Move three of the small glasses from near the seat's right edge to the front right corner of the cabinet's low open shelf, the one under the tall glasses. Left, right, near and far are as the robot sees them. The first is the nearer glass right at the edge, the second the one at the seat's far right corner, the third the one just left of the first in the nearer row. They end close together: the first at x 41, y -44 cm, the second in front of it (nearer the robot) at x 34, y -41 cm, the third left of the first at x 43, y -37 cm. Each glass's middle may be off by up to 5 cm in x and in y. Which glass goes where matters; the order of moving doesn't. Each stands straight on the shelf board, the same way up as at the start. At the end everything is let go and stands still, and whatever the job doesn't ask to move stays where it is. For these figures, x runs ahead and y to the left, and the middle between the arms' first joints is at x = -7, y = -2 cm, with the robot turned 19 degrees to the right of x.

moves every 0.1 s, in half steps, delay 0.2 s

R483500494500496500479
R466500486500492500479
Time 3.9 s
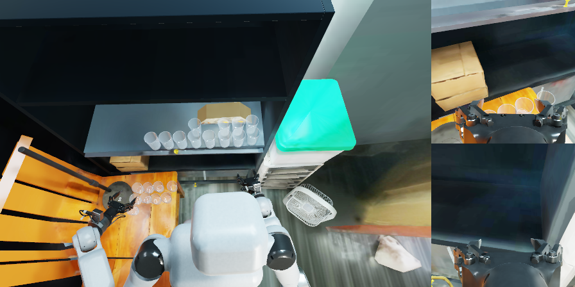C565 R540837360483556581598499522088e578786213 L385804319528559576594500465088e406759183

R442498477500486500485
R426496472502484500500e526490504
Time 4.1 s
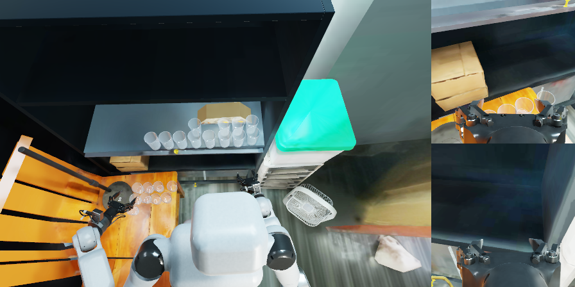C565 R538837360482557580597499523076e578786213 L385804319528559576594500465088e406759183

R402496462502476502500e533490507
R386500452502470502500
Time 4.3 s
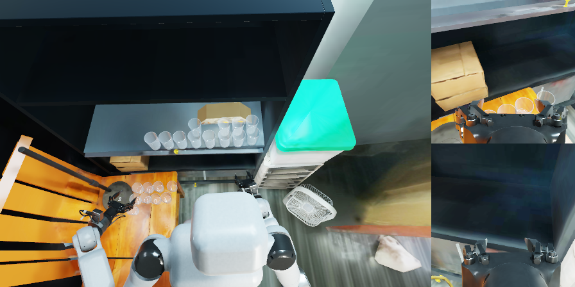C565 R532837357478556579596498528067e579785213 L385804319528559576594500465088e406759183

R379500453502468502500
R381502453502466502500
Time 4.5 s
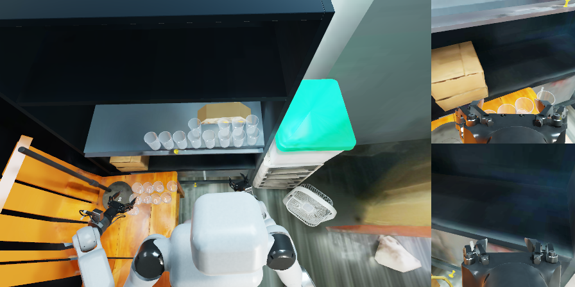C565 R521837353470556577593499537067e582784214 L385804319528559576594500465088e406759183

R383504456503464503500
R384508452502464502500
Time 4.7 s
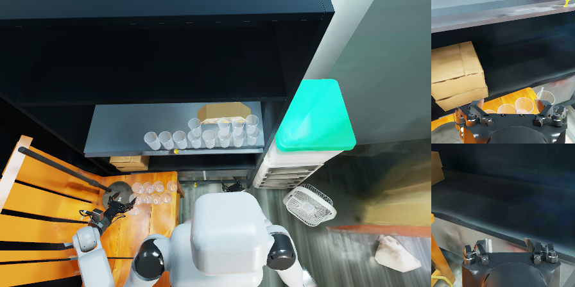C565 R509837348461555573588500547067e584784215 L385804319528559576594500465088e406759183

R384512452502464500500
R385512454502464500500
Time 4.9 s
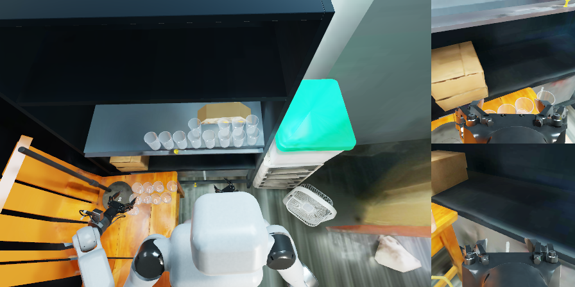C565 R496838343451554568581500558067e585785218 L385804319528559576594500465088e406759183

R386516452502464502500
R387516455502466502500
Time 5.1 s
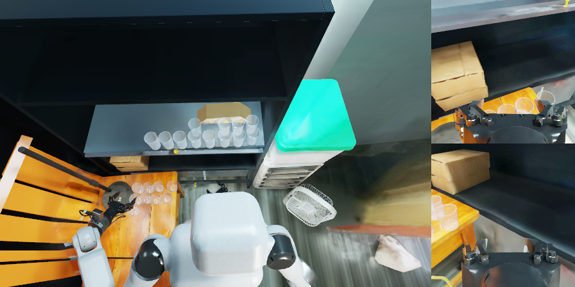C565 R484838338442553562573500569067e585787223 L385804319528559576594500465088e406759183

R385520454502466502500
R383520454502466502500
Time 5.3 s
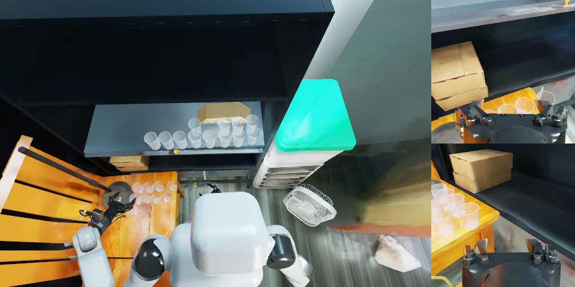C565 R473840333434552554563500577067e585789228 L385804319528559576594500465088e406759183

R387524455502470500500
R389524455502470500500
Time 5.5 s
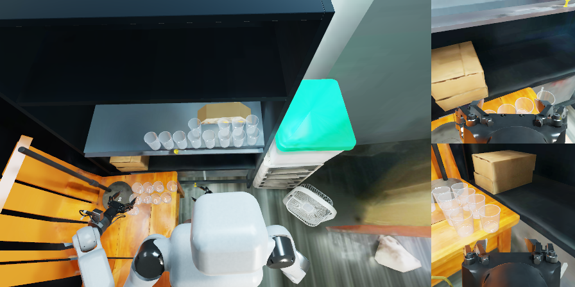C565 R461842328427551546553500585067e582792233 L385804319528559576594500465088e406759183

R404522461500476500500
R424520471500482500500
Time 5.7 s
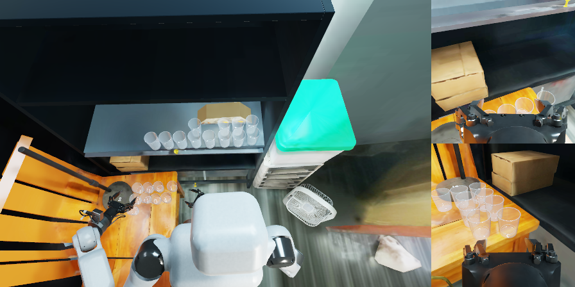C565 R449844324423551538544499590067e578795239 L385804319528559576594500465088e406759183

R442516475500486500500e479510540
R459514483502490500500e489506539
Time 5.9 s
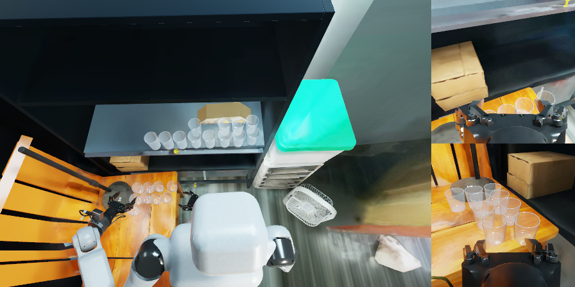C565 R440845320420550532537499593067e573797243 L385804319528559576594500465088e406759183

R481508492
R495506497
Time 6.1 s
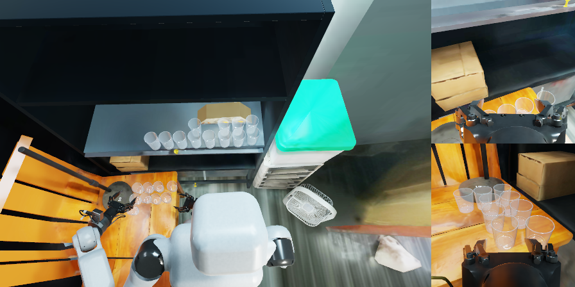C565 R434847318418550528532499595067e571798247 L385804319528559576594500465088e406759183

hold
hold
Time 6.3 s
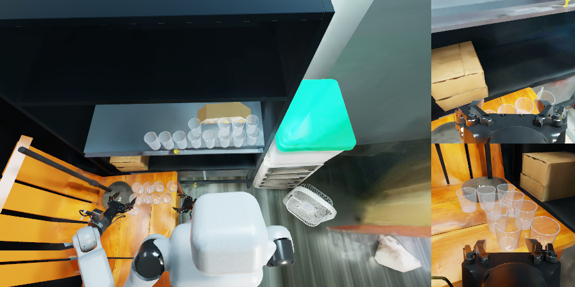C565 R433847317418550527531499595067e571798248 L385804319528559576594500465088e406759183

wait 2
R490512508500506500500
R481524514500512500500
R464536517498512500500
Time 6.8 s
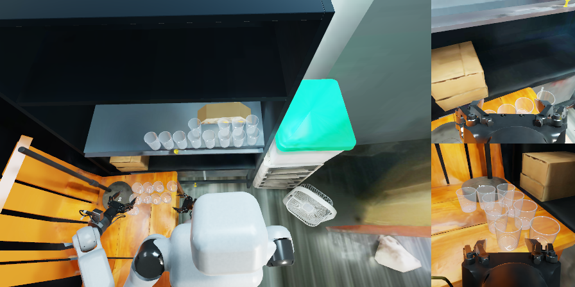C565 R433848318418550528532499595067e570798248 L385804319528559576594500465088e406759183

R453544520498510500500
R455538519e461508539
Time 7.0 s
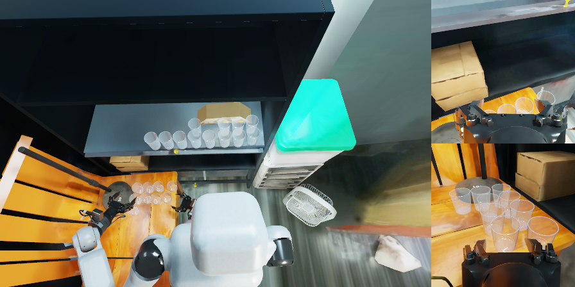C565 R430850320419550532536499593067e566799248 L385804319528559576594500465088e406759183

R464534515e477504548
R477524511
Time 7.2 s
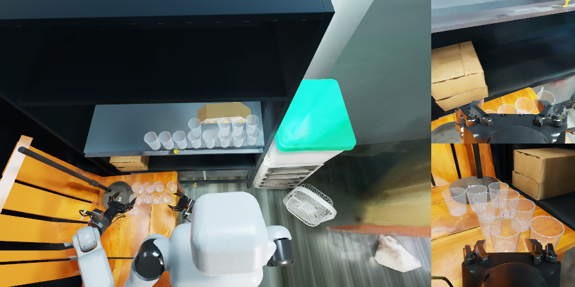C565 R424853321420549534539500592067e561800249 L385804319528559576594500465088e406759183

R482516506
R493508503
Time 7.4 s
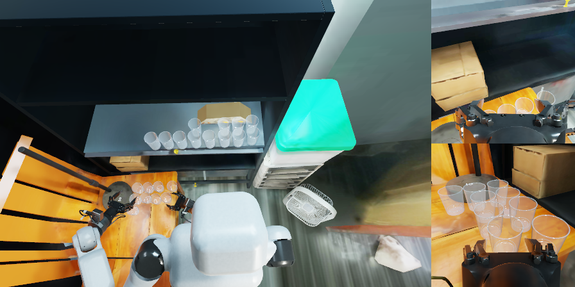C565 R421856323420550535539499592067e559800253 L385804319528559576594500465088e406759183

R500504502e503500515
Re505498513
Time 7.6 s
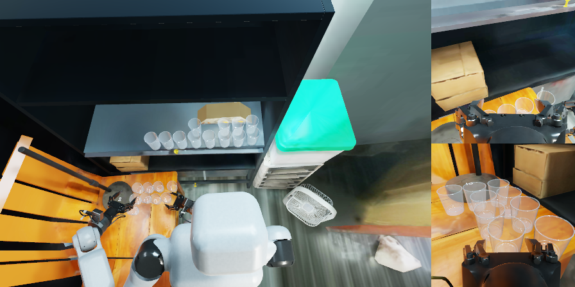C565 R420857323420550534539499592067e557800255 L385804319528559576594500465088e406759183

R502504500
R504504501
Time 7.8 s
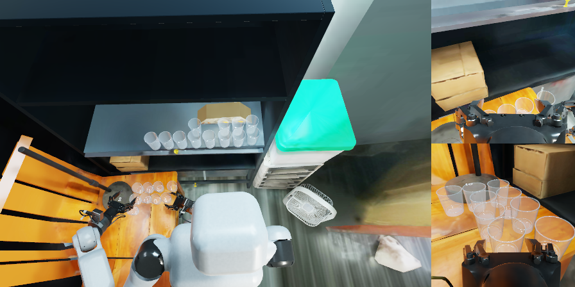C565 R419857324420550534539500592067e557800255 L385804319528559576594500465088e406759183

R504502501
hold
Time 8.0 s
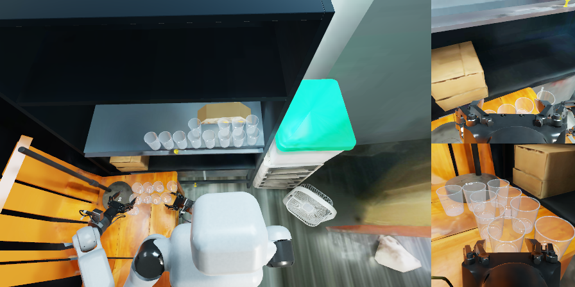C565 R419858324420550534539499592067e557800256 L385804319528559576594500465088e406759183

hold
hold
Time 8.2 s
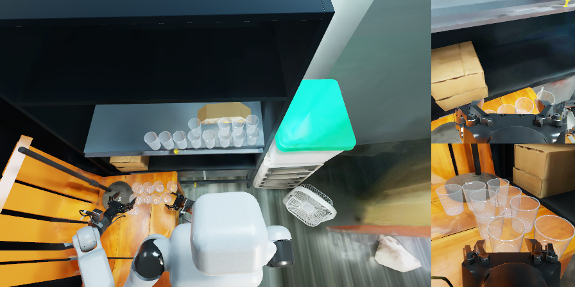C565 R420858324420550534539499592067e558800256 L385804319528559576594500465088e406759183

hold
R500500500500500500475
R498500500500500500475
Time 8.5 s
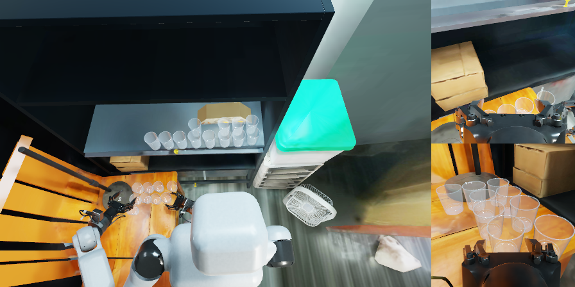C565 R420858324421550534539499592067e558800256 L385804319528559576594500465088e406759183

R498500500500500500483
R498500500500500500489e505498513
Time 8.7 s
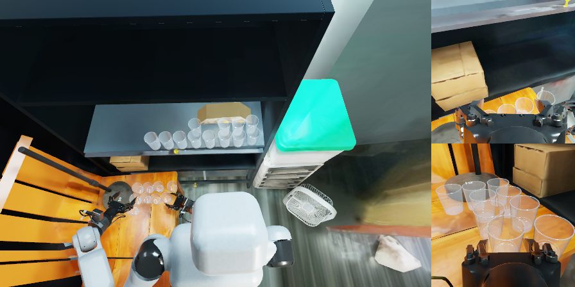C565 R420858324421550534539499592057e558800256 L385804319528559576594500465088e406759183

R500500500500500500489e505498513
R500502500500498498489
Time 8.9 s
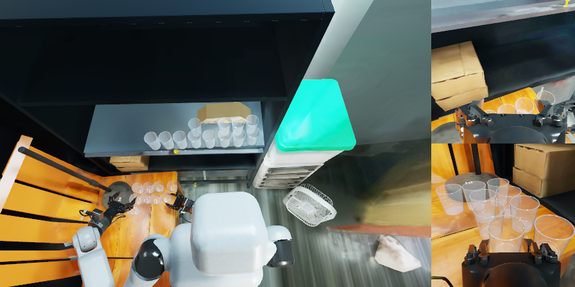C565 R420858324420550534539499592054e558800256 L385804319528559576594500465088e406759183

hold
hold
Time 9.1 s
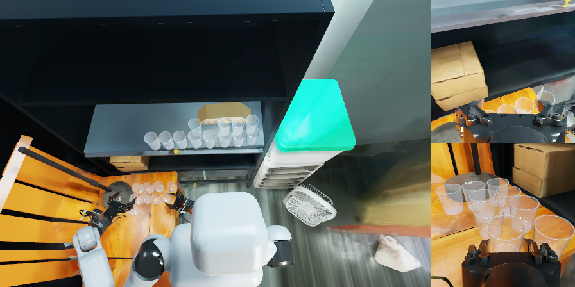C565 R420858324421550534539499592054e558800258 L385804319528559576594500465088e406759183

hold
hold
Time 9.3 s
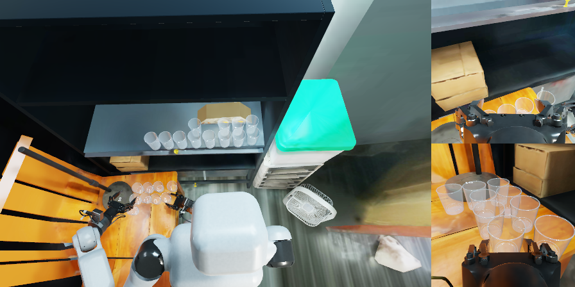C565 R420858324421550534539499592054e558800258 L385804319528559576594500465088e406759183

hold
hold
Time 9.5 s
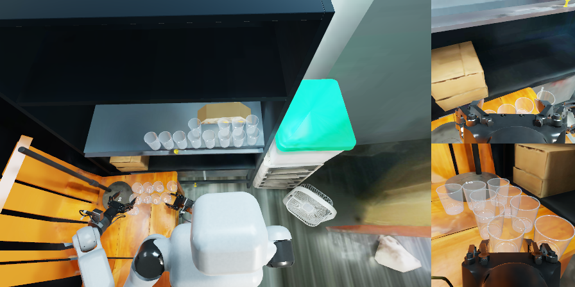C565 R420858324421550534539499592054e558800258 L385804319528559576594500465088e406759183

hold
R511488496
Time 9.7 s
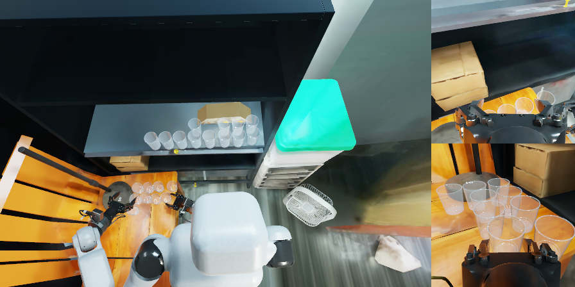C565 R419858324421550534539499592054e558800258 L385804319528559576594500465088e406759183

R523476491
R538454484502506502490
R547438482502510502490
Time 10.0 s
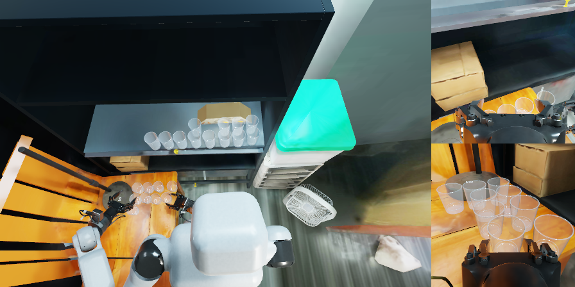C565 R421857323421551534539499592054e560800257 L385804319528559576594500465088e406759183

R570436499500520502490e565486465
R589434524501528504490e566482459
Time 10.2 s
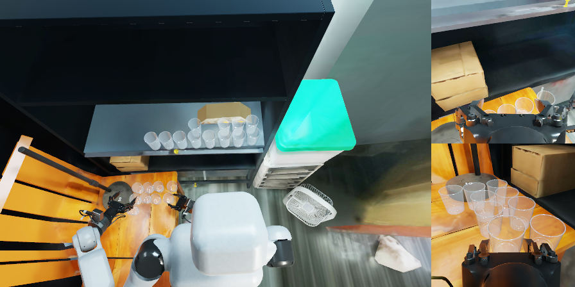C565 R426853321422551536541499591054e565799254 L385804319528559576594500465088e406759183

R596458546502530502490
R595478564500532502490
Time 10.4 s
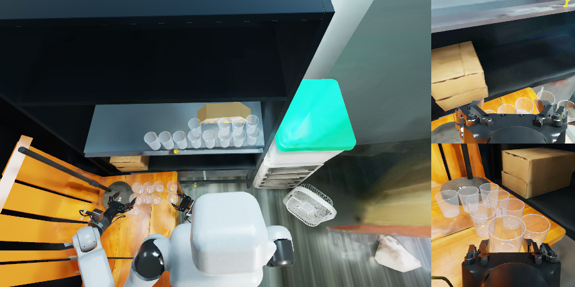C565 R434848323425551543549499587054e571798250 L385804319528559576594500465088e406759183

R597488579500536500490
R597492579502536500490
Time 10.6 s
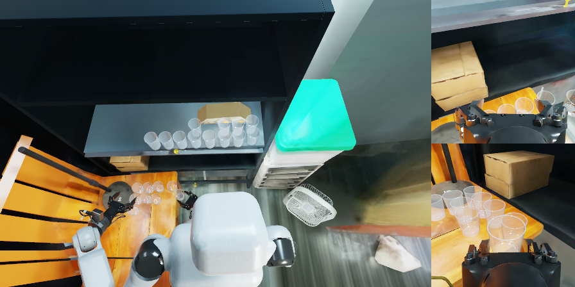C565 R444845327430551551558499581054e576796246 L385804319528559576594500465088e406759183

R594492574502536502490
R600494577500538500490
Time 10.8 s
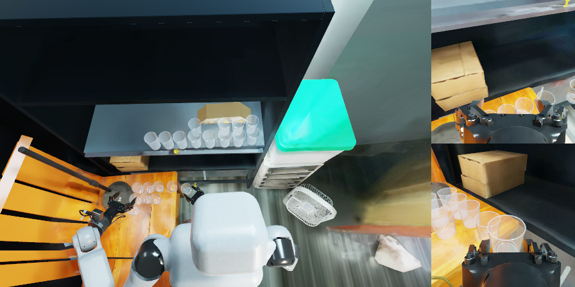C565 R454844336438551559568499573054e577795242 L385804319528559576594500465088e406759183

R598494577500538500490
R596492576502540502490
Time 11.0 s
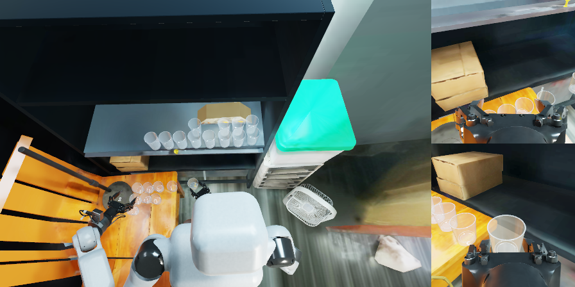C565 R464844344446551567578499563054e577795239 L385804319528559576594500465088e406759183

R596494574502540502490
R598498575500540502490e483506504
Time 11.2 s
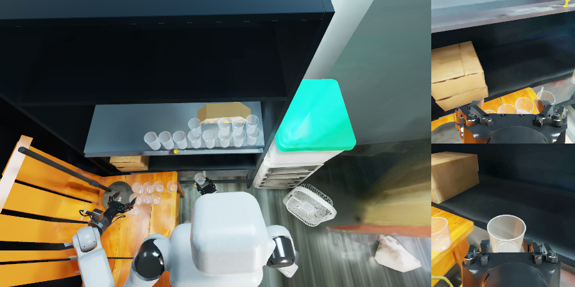C565 R474843352456551574586498552054e576795237 L385804319528559576594500465088e406759183

R600500577500540500490e484508517
R597498579502538500490
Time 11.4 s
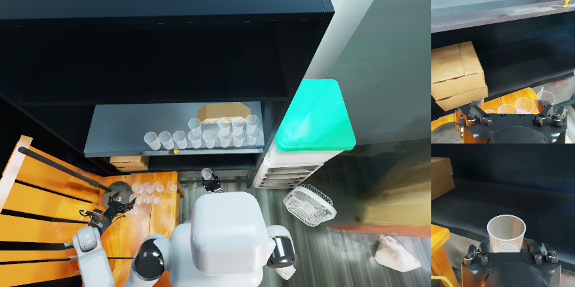C565 R484843359467550580592499539054e573795236 L385804319528559576594500465088e406759183

R595500578502538500490
R600502577500538500490
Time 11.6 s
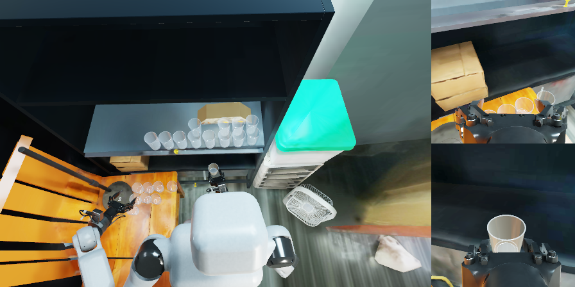C565 R495843367479551584597499525054e572796237 L385804319528559576594500465088e406759183

R600502575500538500490e482510545
R602504576500536500490e492508556
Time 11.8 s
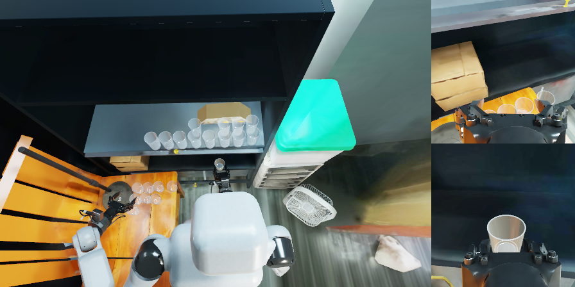C565 R505844375491550586599499512054e568798239 L385804319528559576594500465088e406759183

R602504576502534498490
R605508572502534500490
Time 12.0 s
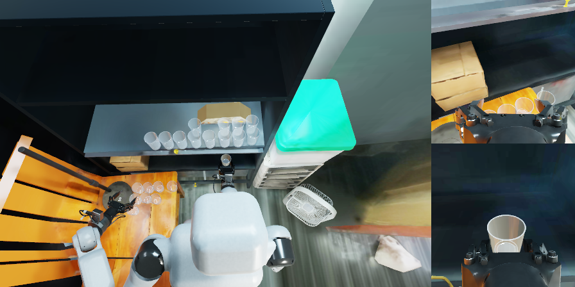C565 R515844382502551586600499498054e565799243 L385804319528559576594500465088e406759183

R591512561500528502490e500500555
R588512554500526500490e513496560
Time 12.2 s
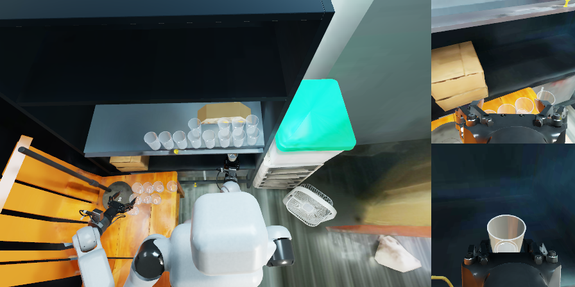C565 R525845390513550586599499486054e564799249 L385804319528559576594500465088e406759183

R574510547501516496490
R557516537500510498490
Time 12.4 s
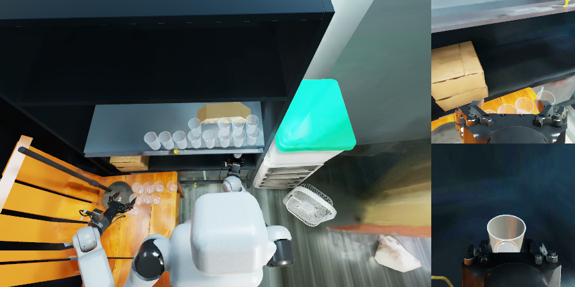C565 R535846396521551584597500476054e563799254 L385804319528559576594500465088e406759183

R540526523500506500490
R522532511e522492523
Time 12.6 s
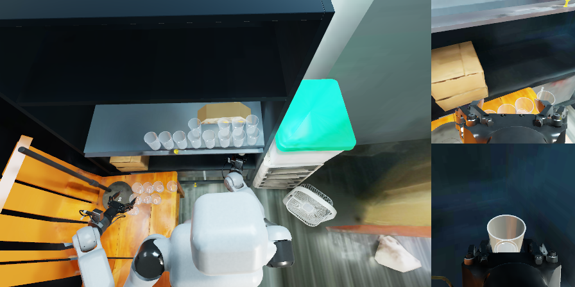C565 R541847400526550583596499471054e564799258 L385804319528559576594500465088e406759183

R508526502e526492520
R505514503
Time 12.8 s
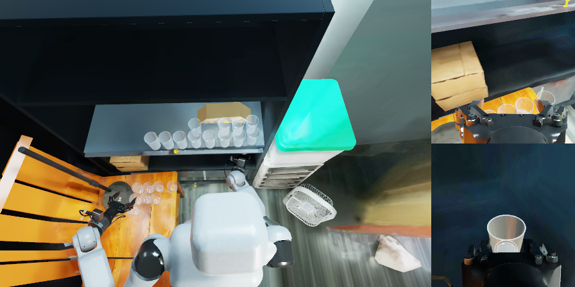C565 R544850402527550582595500469054e565799260 L385804319528559576594500465088e406759183

R499504504
hold
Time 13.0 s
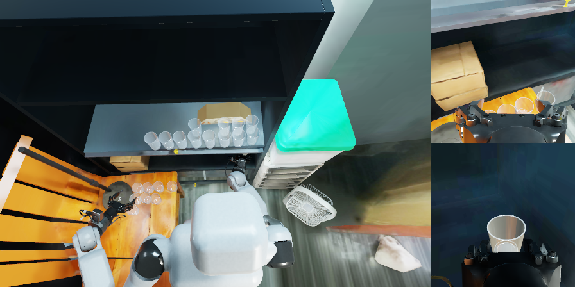C565 R545853402527551582595499469054e568798262 L385804319528559576594500465088e406759183

hold
hold
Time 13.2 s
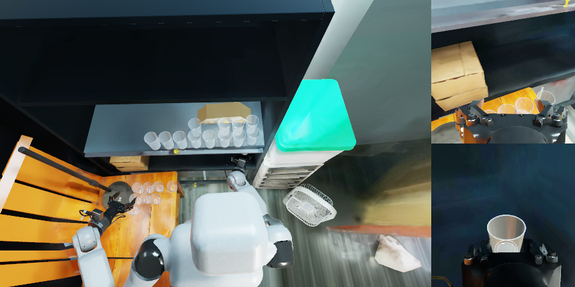C565 R545853403527550582595499469054e568798262 L385804319528559576594500465088e406759183

R498502498500500500516
R500504498500500500516
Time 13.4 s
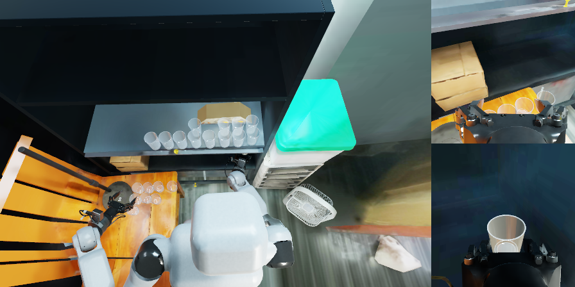C565 R545853403527550582595499469054e568798262 L385804319528559576594500465088e406759183

R500502500500500500513
Re509498506
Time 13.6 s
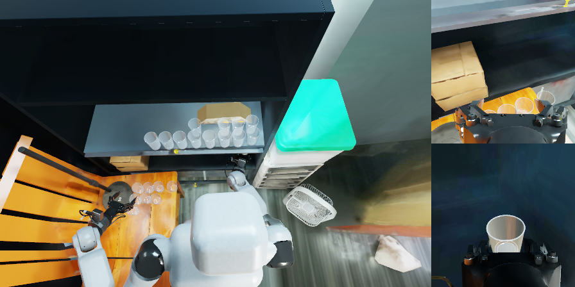C565 R545853403527550582595499469060e568798262 L385804319528559576594500465088e406759183

Re509498506
hold
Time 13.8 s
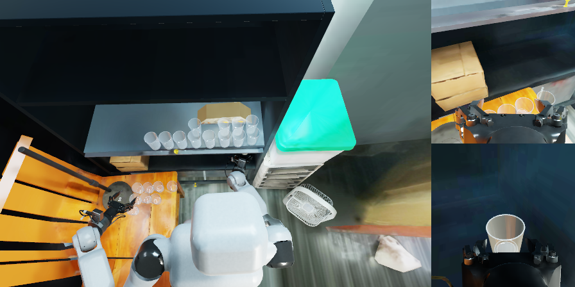C565 R545853402527550582595499469068e568798263 L385804319528559576594500465088e406759183

hold
hold
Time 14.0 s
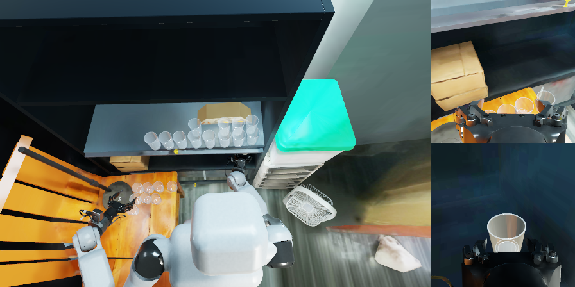C565 R545853402527550582595499469069e569798263 L385804319528559576594500465088e406759183

R497490487
R492482472
R480472451
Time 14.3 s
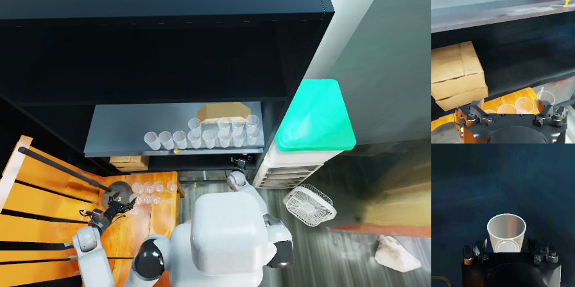C565 R545853402527550582595499469069e569798262 L385804319528559576594500465088e406759183

R474464439e525496462
R457458425500488500500e548488451
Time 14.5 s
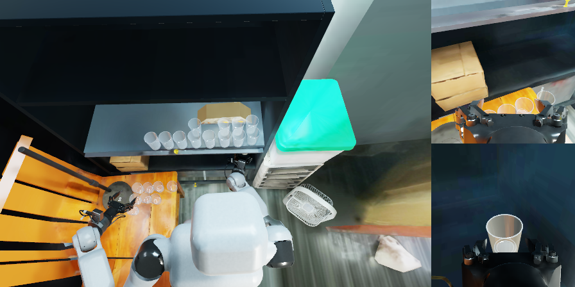C565 R545851399528550582595499468069e570798260 L385804319528559576594500465088e406759183

R441454413500476500500
R421466413500470502500
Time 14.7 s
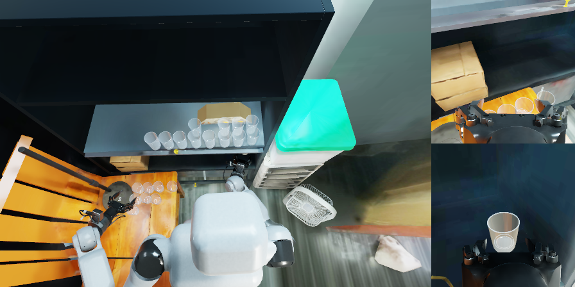C565 R542847392527550582595499470069e573797255 L385804319528559576594500465088e406759183

R404476424502468502500
R394488434500466502500
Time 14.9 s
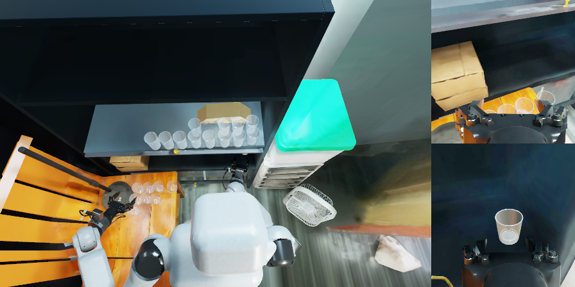C565 R536843383520550584598498478069e578795250 L385804319528559576594500465088e406759183

R393498436498464500500
R394498440500464500500
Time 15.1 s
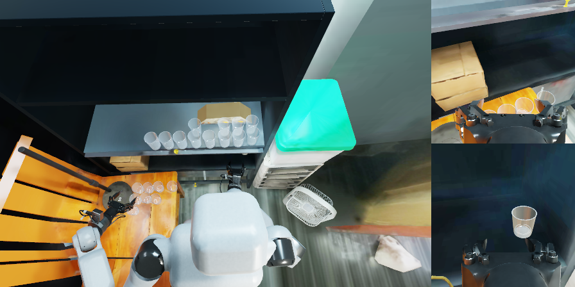C565 R526841376509550586599499490069e582794246 L385804319528559576594500465088e406759183

R393500438500464500500e512492484
R395500436498462500500e509494488
